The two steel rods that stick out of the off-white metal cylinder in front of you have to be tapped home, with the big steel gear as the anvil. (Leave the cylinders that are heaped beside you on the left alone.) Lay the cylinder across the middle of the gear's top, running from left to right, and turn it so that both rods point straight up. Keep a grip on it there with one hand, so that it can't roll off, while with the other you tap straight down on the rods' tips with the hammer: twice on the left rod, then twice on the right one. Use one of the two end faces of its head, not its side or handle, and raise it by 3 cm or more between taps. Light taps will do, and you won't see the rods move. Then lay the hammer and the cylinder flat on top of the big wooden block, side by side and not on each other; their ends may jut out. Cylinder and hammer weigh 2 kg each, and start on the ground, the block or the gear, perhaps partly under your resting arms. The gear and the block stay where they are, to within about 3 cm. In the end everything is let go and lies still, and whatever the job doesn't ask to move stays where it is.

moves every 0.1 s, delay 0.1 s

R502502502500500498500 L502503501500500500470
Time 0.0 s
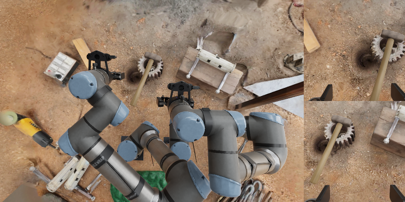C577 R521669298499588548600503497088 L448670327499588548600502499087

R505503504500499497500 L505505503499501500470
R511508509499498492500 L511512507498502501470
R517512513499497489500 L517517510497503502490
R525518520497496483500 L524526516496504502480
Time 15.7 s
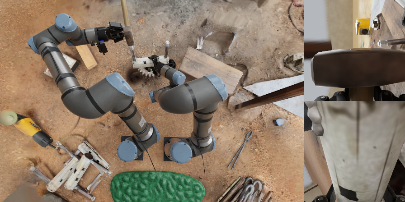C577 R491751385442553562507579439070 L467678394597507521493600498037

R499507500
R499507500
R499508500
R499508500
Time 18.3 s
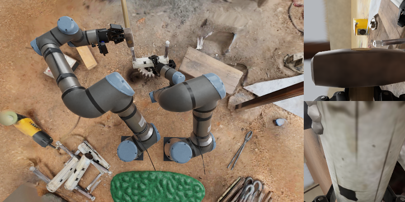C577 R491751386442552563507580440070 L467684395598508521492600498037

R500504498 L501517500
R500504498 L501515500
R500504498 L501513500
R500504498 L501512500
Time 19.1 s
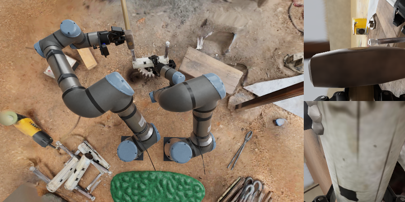C577 R491752385442552562507580440070 L467688395597508521492600498037

R500503499 L500497501
R500503499 L500498501
R500503499 L500487501
R500503499 L500477501
R500503499 L500470501
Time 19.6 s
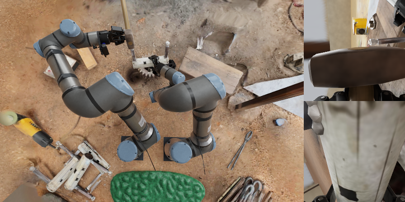C577 R491752385442552562507580440070 L467687395597508521492600498037

R500503499 L500466500
R500503499 L500473500
R500503499 L501482500
R500503499 L501490500
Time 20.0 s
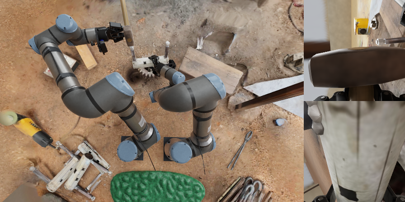C577 R491752385442552562507580440070 L467679395597508521492600498037

R500503499 L500495500
R500503499 L500497500
R500503499
R500503499
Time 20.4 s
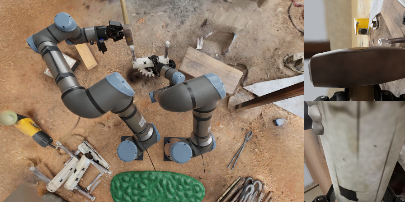C577 R491752385442552562507580440070 L467678395597508521492600498037

R500503499
R500503499
R500503499
R500503499
R500503499 L501505500501500500490
R500503499 L501508500502501500490
R500502499 L501509499
R500502499 L501512499503501500490
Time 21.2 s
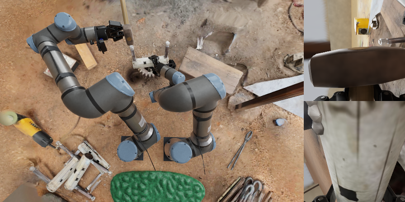C577 R491752385442552562507580440070 L467678395597508521492600499037

R500502499 L501515499503501500490
R500502499 L501517500504501499490
R500503499 L501518500504501499490
R500503499 L501518500503501499490
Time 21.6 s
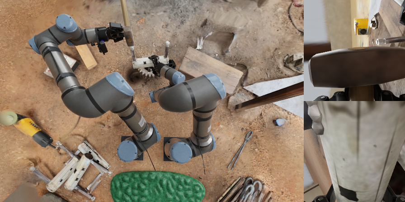C577 R491752385442552562507580440070 L467681395598508521492600502037

R500503499 L501518500
R500503499 L501518499
R500503499 L501519500
R500503499 L501517500
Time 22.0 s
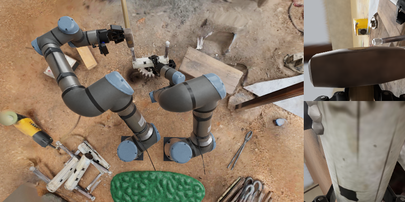C577 R491752385442552562507580440070 L467684395598507520492600504037

R500503499 L501515500
R500503499 L500514500
R500503499 L500512500
R500503499 L500512500
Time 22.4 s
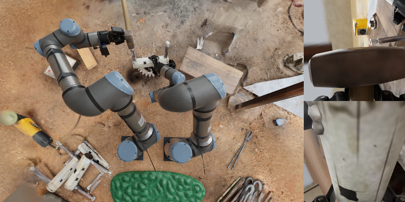C577 R491752385442552562507580440070 L467687395598507520492600504037

R500503499 L500500500
R500500500500500500490 L500500500
L500498500
L500497501
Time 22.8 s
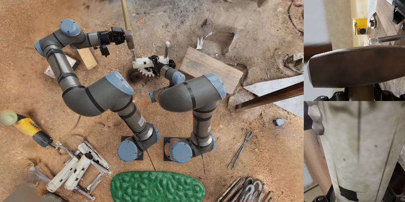C577 R491752385442552562507580440070 L467688395598507521492600504037

L500498501
hold
hold
L500489500
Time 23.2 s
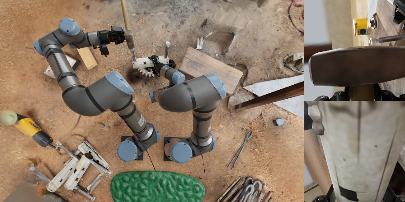C577 R491752385442552562507580440070 L467687395598507520492600504037

L500477500
L505468501
L510462501500501500490
L529466502500504500490
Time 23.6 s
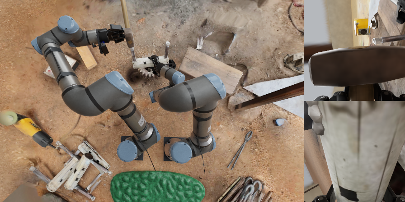C577 R491752385442552562507580440070 L468682395598506520493600504037

L546472504500508500490
L566481505500512500490
L581488507500514500490
L591495508500516500490
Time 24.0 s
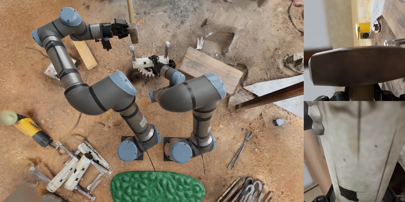C577 R491752385442552562507580440070 L477675396599507515493600505037

L597499509500517500490
L599502509500518500490
L600505509500518500490
L591509508500516500490
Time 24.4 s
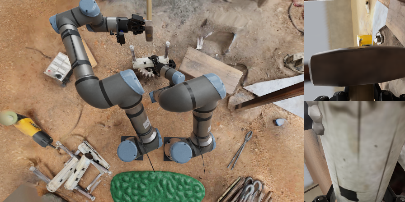C577 R491752385442552562507580440070 L499674398600507501493600506037

L582512507500514500490
L565512505500511500490
L550512504499509500490
L533509503499506500490
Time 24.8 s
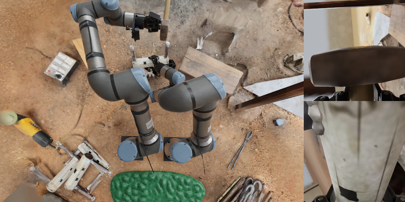C577 R491752385442552562507580440070 L519676400599507488494600507037

L520506502499504500490
L510504501
L505503501
L502502500
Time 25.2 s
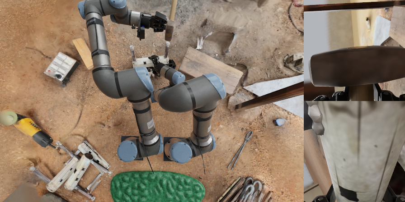C577 R491752385442552562507580440070 L525678401599507484494600507037

hold
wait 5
L500504500
L500508499
L500511499500500499490
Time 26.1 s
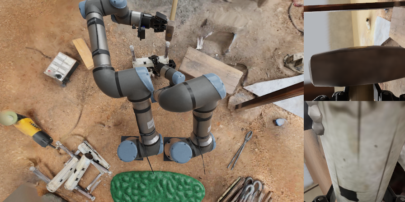C577 R491752385442552562507580440070 L526679401598507484494600506037

L500513499
L500514499501501498490
L499515499
L499516499
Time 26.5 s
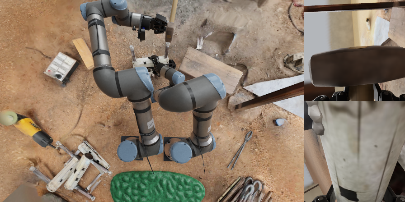C577 R491752385442552562507580440070 L526681401598506484495600506037

L500516499
L500516499
L500517500
L500515500
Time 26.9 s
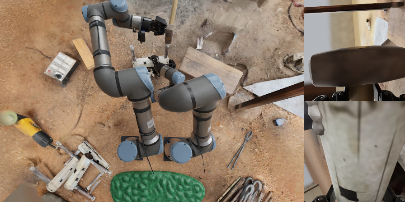C577 R491752385442552562507580440070 L526685400598505483496600506037

L500513500
L500511500
L500511500
L500500500
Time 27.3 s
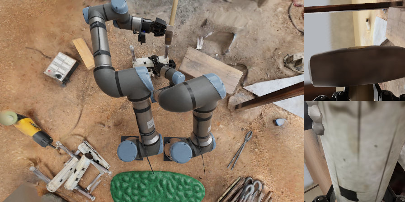C577 R491752385442552562507580440070 L526687400599505483496600507037

L500500500
L500498500
L500497501
L500498501
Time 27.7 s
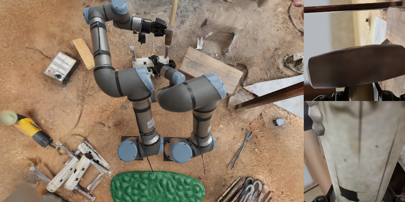C577 R491752385442552562507580440071 L526688400598505483496600506038

L500487501
L500476500
L500470500
L500466500
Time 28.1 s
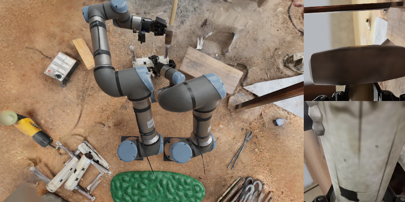C577 R491752385442552562507580440071 L526685401598505483496600506037

L500474500
L500482500
L500490500
L500495500
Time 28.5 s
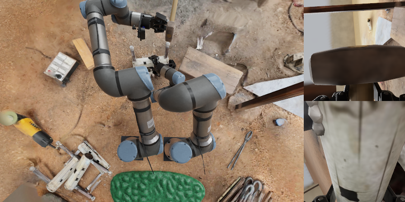C577 R491752385442552562507580440071 L526679401598505483496600506037

L500497500
hold
hold
hold
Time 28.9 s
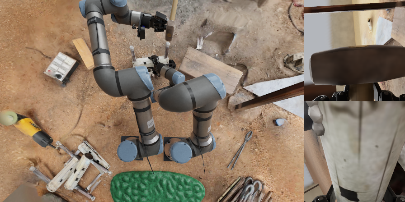C577 R491752385442552562507580440071 L526677401598505483496600507037

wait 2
L500505500
L500508500
L500512500
L499514500499500500490
L499515500
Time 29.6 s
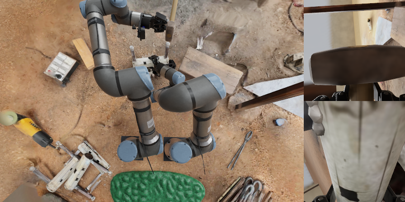C577 R491752385442552562507580440071 L526679401598505483496600507037

L499515500499501501490
L499516500
L499516500
L499517500
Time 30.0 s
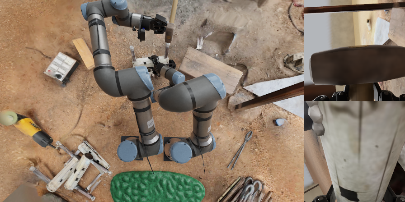C577 R491752385442552562507580440071 L526683401598505482496600506037

L500517500
L500515500
L500513500
L500511500
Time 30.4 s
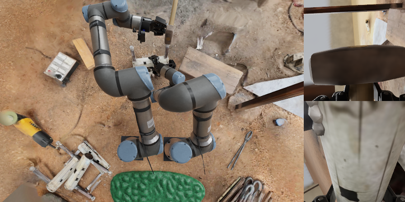C577 R491752385442552562507580440071 L526686401598506482495600506037

L500510500
L500510499
L500500500
L500500500
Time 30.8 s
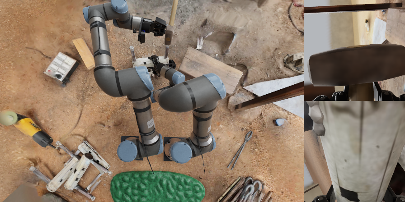C577 R491752385442552562507580440071 L526688401598505483495600506037

L500499500
hold
L500488500
L500477500
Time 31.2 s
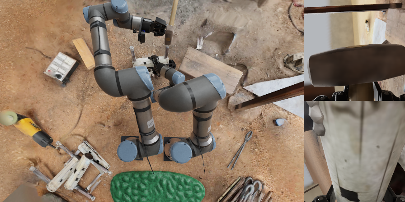C577 R491752385442552562507580440071 L526687401598506482495600506037

L500465500
L500456500
L500464500
L500474500
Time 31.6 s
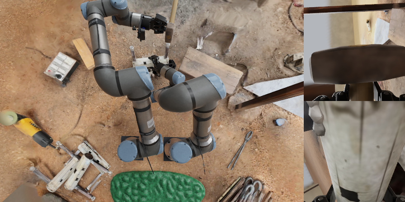C577 R491752385442552562507580440071 L526680401598506482495600506037

L500485500
L500493500
L500497500
hold
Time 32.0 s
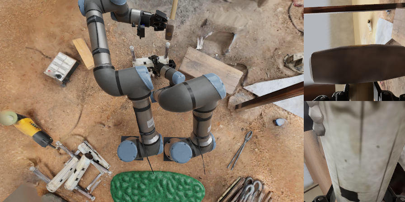C577 R491752385442552562507580440071 L526676401598506482495600506037

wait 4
R500497500 L500497500
R500495500 L500495500
R500488500 L500488500
R500481500 L500483500
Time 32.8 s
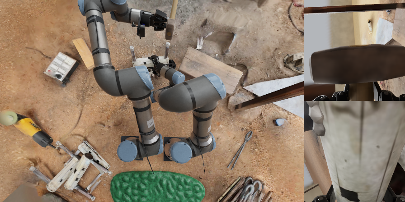C577 R491752385442553562507579440071 L526675401598506482495600506037

R504472501500501501490 L500476499499499500490
R507464503499503501490 L500472498
R518461505494507501490 L499470497497498501490
R527460507489511501490 L498470495496498502490
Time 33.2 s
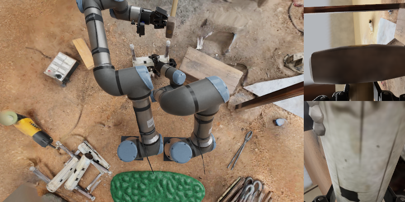C577 R492747385442554562507578438071 L526670401598505482495600505037

R538460509484516501490 L497472494495498502490
R546460510480520502490 L496472492495498503490
R551462508478524503490 L496476491496498503490
R553463506478527504490 L497480492496498502490
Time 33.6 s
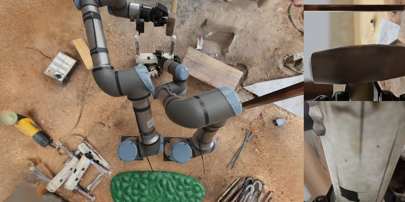C577 R500740387450562561498569428071 L526664399598506483494600501037

R553467502479529505490 L497485493497498502490
R552470498480530506490 L498490494497498501490
R550475495481531507490 L499493495
R549479493483532508490 L500495495
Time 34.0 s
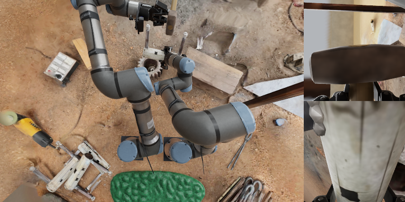C577 R513733388461572558478554419071 L525660398599507484492600498037

R548483491484533510490 L500497496
R547486490485534510490 L500498496
R546489489486534511490 L501499497
R546491488487534512490 L501500497
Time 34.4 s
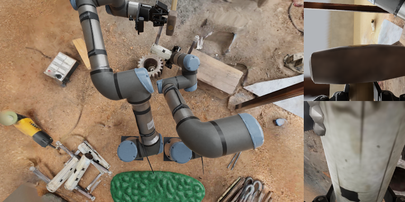C577 R524731385472578556453539421071 L525659396599507485492600496037

R545492487488534513490 L501501497
R545493487489534514490 L502501497500500499490
R544494486490534514490 L502501497
R544495486491534515490 L502501498
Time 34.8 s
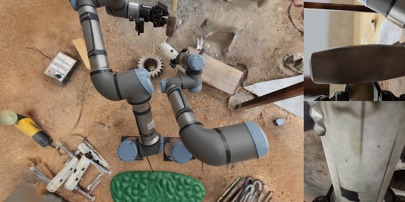C577 R535730382479582553429525434071 L525660396599507485492600496037

R544496485492534515490 L502502497
R544497485493535516490 L502502497
R544497485495535516490 L503502497501501500490
R544497485496535517490 L503502497
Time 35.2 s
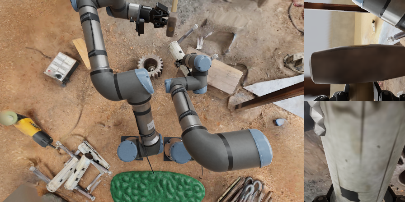C577 R546730379484584552411510456071 L526660395599506485493600496037

R543497485497535517490 L503502497
R543497485498534517490 L503502497
R543496485499534518490 L503502497501501499490
R543496486500534518490 L503502497
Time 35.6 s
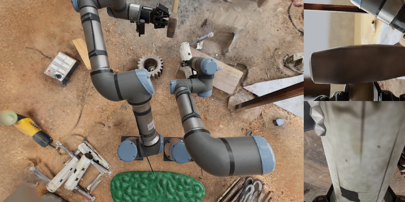C577 R556731375488584552401496484071 L526661395599507484493600496037

R543495486502534518490 L502502497
R543495486503535518490 L502503497
R544495486504535517490 L502504497
R544494486505535517490 L502504497
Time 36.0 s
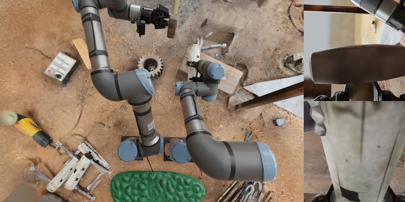C577 R567731371491583555403481513071 L527662394598506484493600497037

R545494486507534517490 L503504497501501499490
R545494486508534516490 L503503497
R545493485509534516490 L503503497502501499490
R545493485510534516490 L503504497502501499490
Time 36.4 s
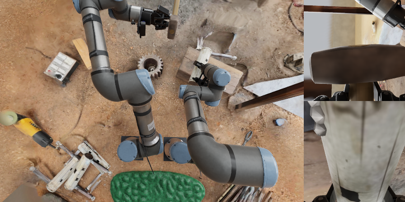C577 R577731367496580560414467539071 L527663394598506483494600497037

R546493485511534515490 L502505498503500499490
R546492485512534515490 L502505498504500499490
R546493485513534514490 L502505498504500500490
R546494485513534514490 L503504498505501500490
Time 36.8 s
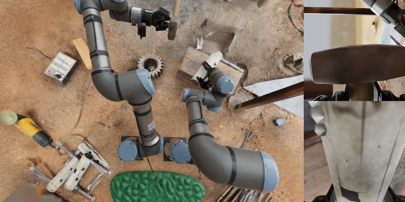C577 R588730364505575566433453558071 L528664393598505483495600499037

R543498486513531512490 L503503497505501500490
R539500487512529511490 L502503498505501499490
R531507490510523509490 L502502498504501499490
R524513492508518507490 L501502498504500499490
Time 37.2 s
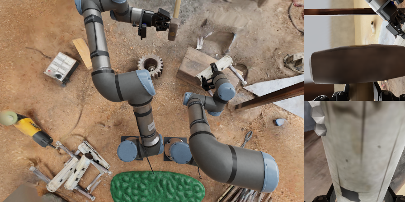C577 R599730360515570570455441568071 L529665393598505482495600503037

R516518495506511504490 L501501498
R510520498504507502490
R505518499503504501490
R503515500
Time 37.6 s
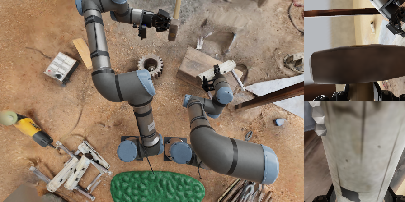C577 R603734359520567571466436569071 L529666392598505482496600505037

R501509500
R501504501
R500501501
hold
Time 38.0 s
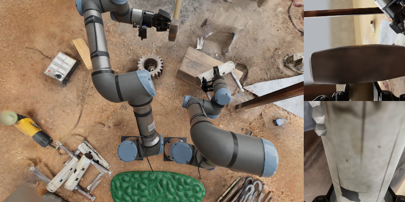C577 R604737358521567572467436569071 L529665392598505483496600506037

R500498501
R500498501
R500498501
R500498501
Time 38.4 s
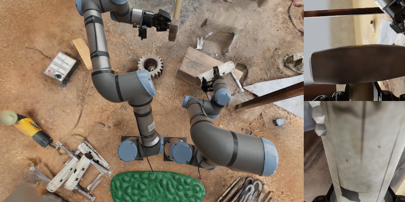C577 R604737358521566572467435569071 L529665392598505483496600506037

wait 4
R500501500
R500502500
hold
R500503500
R500504500
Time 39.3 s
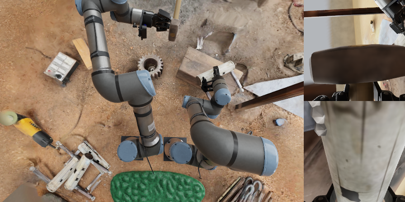C577 R604737359521566572467435569071 L529665392598505483496600506037

R500503500
R500504499
R500504499
R500503499
